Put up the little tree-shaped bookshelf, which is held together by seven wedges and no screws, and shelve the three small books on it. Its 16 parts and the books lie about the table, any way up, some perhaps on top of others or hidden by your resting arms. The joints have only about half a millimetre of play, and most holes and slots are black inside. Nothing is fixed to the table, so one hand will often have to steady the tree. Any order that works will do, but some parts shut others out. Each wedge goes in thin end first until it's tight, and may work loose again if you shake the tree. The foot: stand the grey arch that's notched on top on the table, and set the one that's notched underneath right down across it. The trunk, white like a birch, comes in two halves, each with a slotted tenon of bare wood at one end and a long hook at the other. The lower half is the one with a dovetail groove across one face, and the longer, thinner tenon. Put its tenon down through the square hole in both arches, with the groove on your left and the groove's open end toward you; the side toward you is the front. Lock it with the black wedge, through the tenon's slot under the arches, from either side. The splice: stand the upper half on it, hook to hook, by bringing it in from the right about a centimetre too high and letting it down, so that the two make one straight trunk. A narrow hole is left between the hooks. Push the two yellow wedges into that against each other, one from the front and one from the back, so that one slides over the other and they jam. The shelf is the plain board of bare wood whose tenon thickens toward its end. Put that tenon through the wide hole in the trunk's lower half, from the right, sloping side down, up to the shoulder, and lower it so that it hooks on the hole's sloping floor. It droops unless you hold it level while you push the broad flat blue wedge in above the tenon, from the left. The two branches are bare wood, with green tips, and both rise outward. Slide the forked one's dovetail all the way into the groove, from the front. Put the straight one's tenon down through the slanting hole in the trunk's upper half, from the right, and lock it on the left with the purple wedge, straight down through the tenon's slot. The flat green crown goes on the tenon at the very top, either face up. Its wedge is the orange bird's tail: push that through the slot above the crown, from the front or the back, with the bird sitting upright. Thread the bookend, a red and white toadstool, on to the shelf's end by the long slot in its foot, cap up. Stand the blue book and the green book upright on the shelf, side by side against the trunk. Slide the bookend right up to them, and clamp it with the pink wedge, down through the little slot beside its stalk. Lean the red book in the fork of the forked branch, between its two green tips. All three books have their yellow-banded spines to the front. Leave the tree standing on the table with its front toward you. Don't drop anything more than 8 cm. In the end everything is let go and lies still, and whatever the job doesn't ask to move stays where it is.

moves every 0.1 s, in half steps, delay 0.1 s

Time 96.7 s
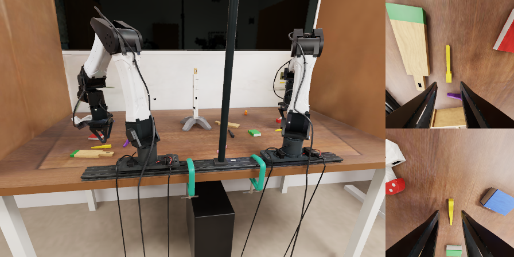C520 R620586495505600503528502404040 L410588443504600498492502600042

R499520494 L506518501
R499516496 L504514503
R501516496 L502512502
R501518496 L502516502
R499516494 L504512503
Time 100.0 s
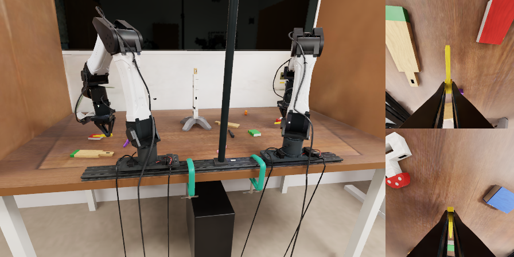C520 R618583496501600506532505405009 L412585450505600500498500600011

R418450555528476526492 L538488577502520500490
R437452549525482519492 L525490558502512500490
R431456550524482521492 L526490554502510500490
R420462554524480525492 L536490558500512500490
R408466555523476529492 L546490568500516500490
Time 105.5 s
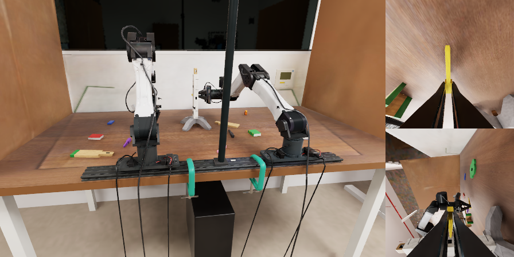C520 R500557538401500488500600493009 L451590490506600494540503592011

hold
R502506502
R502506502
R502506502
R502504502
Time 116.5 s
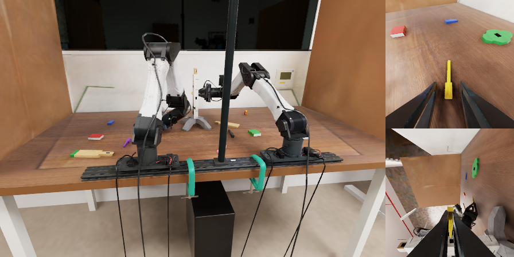C520 R500555537401499487500600496009 L448592492422555529536502593042

hold
hold
hold
L500498500502498500460
L500498500502498500460
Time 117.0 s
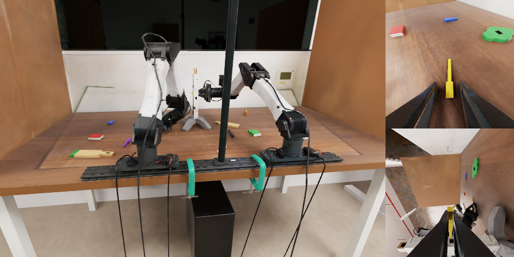C520 R500555537401499487500600496009 L448593492422556530537503593029

L500498500502500500484
L500498500500500500490
L500498500500500500490
L500498500500500500490
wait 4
L502462511506500499490
L504426521511498498490
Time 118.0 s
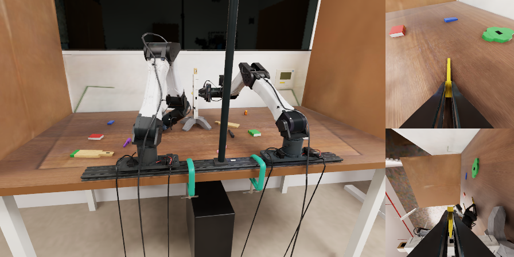C520 R500555537401499487500600496009 L448592492422555529537503593011

L515414515511510496490
L528416514515524497490
L542438492509536498490
L554462472496544501490
L574474467493550503490
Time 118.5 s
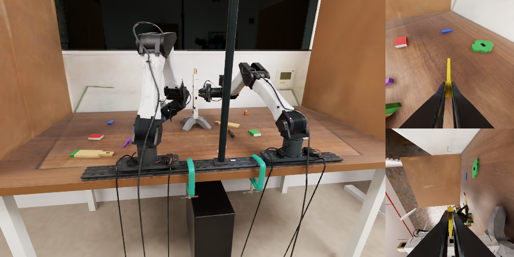C520 R500555537401499487500600496009 L451580491426555540546497589011

L581474469495550503490
L561480481496536501490
L561482479496534501490
L568482475496536501490
L561484477496530501490
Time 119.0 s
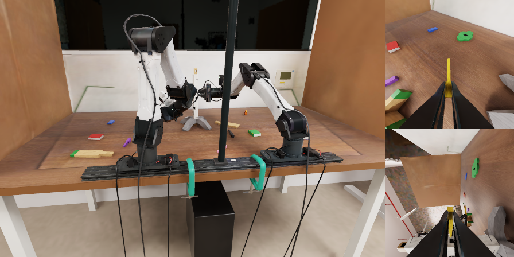C520 R500555537401499487500600496009 L463576484439556556568501574011

L565478480498530502490
L572478475498532502490
L567478478500530500490
L569474481500530498490
L574472478498532500490
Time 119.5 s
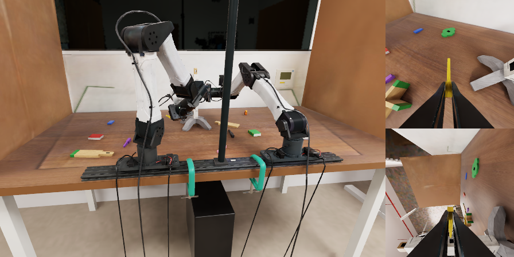C520 R500555537401499487500600496009 L477572480451556567581502558011

L571472479498530500490
L574466486500530498490
L581456491503532496490
L585448494505532495490
L599432505505536493490
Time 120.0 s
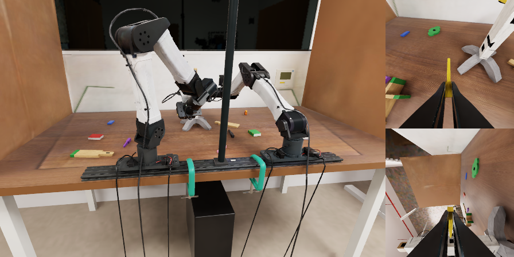C520 R500555537401499487500600496009 L490569475464558573591506540011

L608424511503540494490
L589432525503534494490
L559448532503526494490
L535464531503518496490
L529468530503514496490
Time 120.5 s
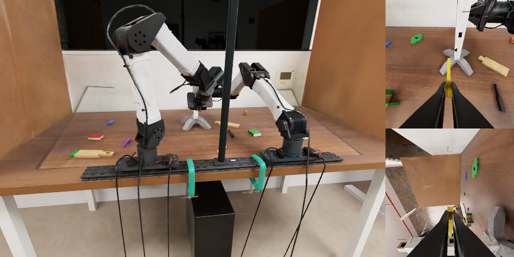C520 R500555537401499487500600496009 L504560477480558579597504522011

L525470529503510496490
L523472529503510496490
L523476529503508496490
L521478529503508496490
L521476529503508494490
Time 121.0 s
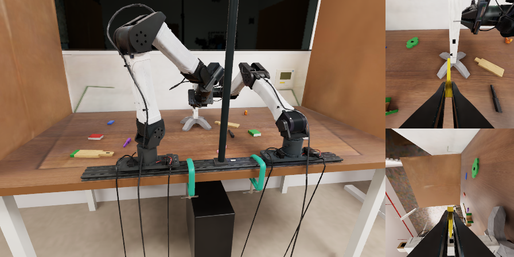C520 R500555537401499487500600496009 L506558481483558580598505517011

L520478522503506494490
L519480518503504494490
L518482514505504495490
L518482514505504495490
L516484513505502497490
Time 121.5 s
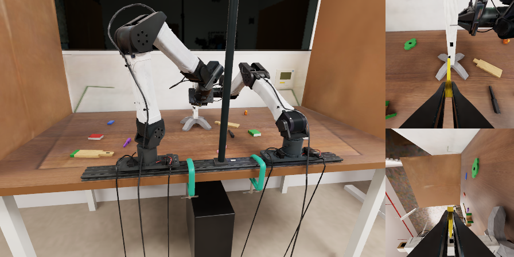C520 R500555537401499487500600496009 L507557482485558580599504516011

L514486511
L512486511
L509490506
L506494503
hold
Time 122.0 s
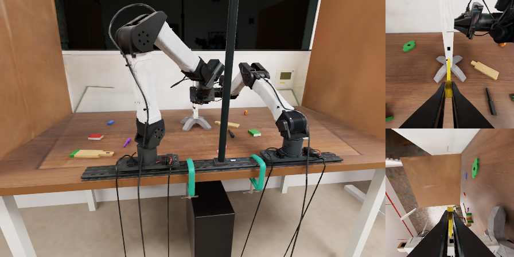C520 R500555537401499487500600496009 L508555484486557581599503515011

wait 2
R500500490500498500492 L500500508
R498500481 L499500516500498498490
R500500482 L497500514
R498500477498496500492 L495500513
R499490475 L495500513
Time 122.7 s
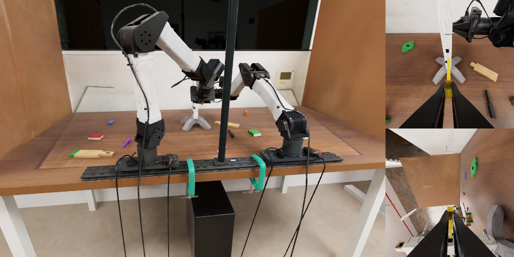C520 R500557536401500487500600494009 L509555486486557581599502515011

R497486471 L495500515500498498490
R497480473 L494500509
R494470476504496501492 L494500511
R494460480506496501492 L495500515498496500490
R493460482508496502492 L495500517
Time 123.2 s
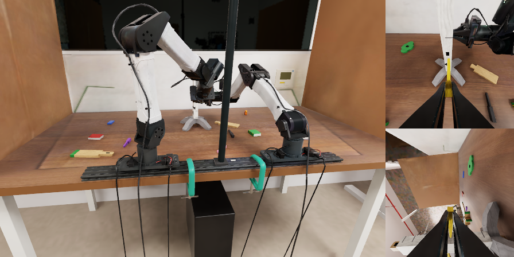C520 R501560535401500487501600492009 L508555488486556581599501516011

R493462482507496503492 L496502509
R493466482507496503492 L493504503
R493472484 L494504499
R496482489 L494504499
R499494496 L494504499
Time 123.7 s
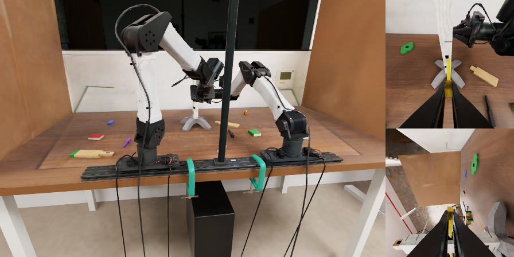C520 R500556533401499486500600495009 L509554490486556581599500517011

L494504499
R502504500 L494504499
R502504500 L496504499
R500504500
hold
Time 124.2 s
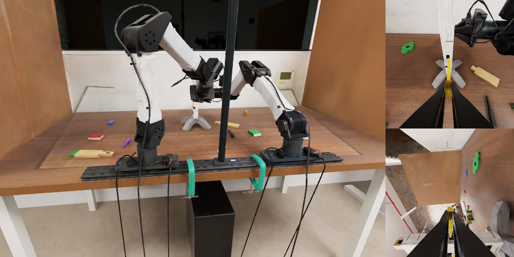C520 R500555532401499485500600495009 L508555490485557581598501517011

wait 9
R500502498 L497500504
R501502496 L497502506
R501502494 L496502509
R501498494 L498500510
R501492494 L500498512
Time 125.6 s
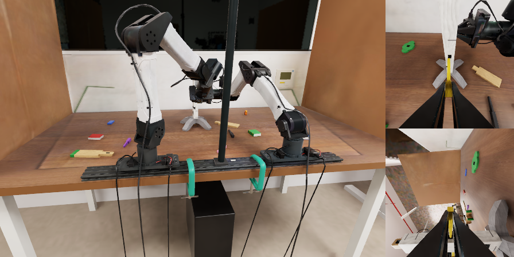C520 R500557532401499485500600494009 L507556490484558580598501518011

R502488492 L504494513
R500486492 L503494515
R500482492 L503492517
R500482488 L503492515
R501482482 L504492513
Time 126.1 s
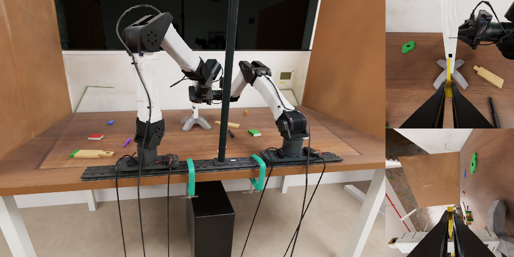C520 R500558532401500488500600493009 L506556491484558580598502518011

R502484480502494500492 L506492511
R500484482502492500492 L506492511
R500482482504490501492 L504492511
R498482479504490501492 L504492511
R498482481504490501492 L504492511
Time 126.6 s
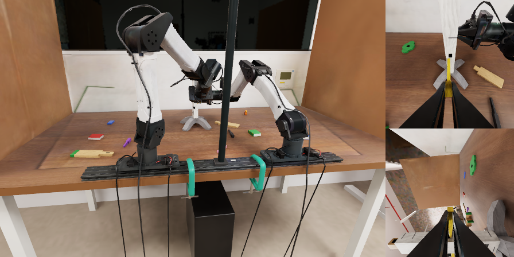C520 R500558532400500490501600493009 L506556491484558580598502518011

R498482481504488501492 L504492511
R498482481504488503492 L504492511
R498482481504488503492 L504492511
R498484481502488502492 L504492511
R498488481500490500492 L504492513
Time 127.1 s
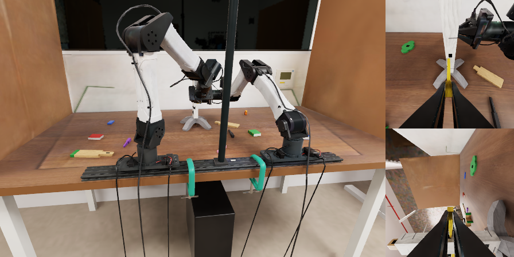C520 R501557532400500491501600495009 L506556491484558580598502518011

R498488481500490500492 L504492513
R509498508498500500492 L499500494500502502490
R519508530498508500492 L498508479497502506490
R523520549496516499492 L494514468495502507490
R523522560496522497492 L494512468495502507490
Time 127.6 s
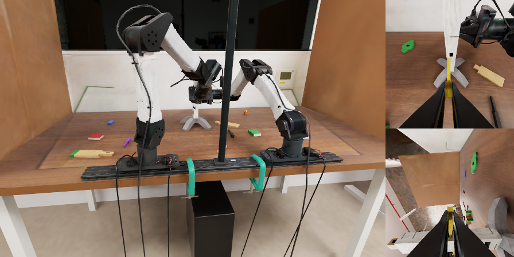C520 R501556531401500488501600495009 L506558490483560578598504517011

R517524558496520497492 L496506469
R518530556496516497492 L499498471
R507524546498510500492 L504488480507498497490
R499526536498504500492 L505484487509496496490
R497530528494500497492 L503482493509496496490
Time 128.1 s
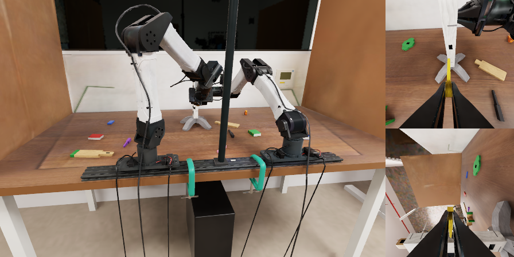C520 R501553533401500488500600497009 L507559488484562577599506516011

R495532526493500497492 L505480495511496496490
R495530524498500500492 L507478497511496496490
R492532521498500500492 L509476498511496494490
R490536518496500497492 L508474500511494494490
R488538518494502497492 L508472502511496494490
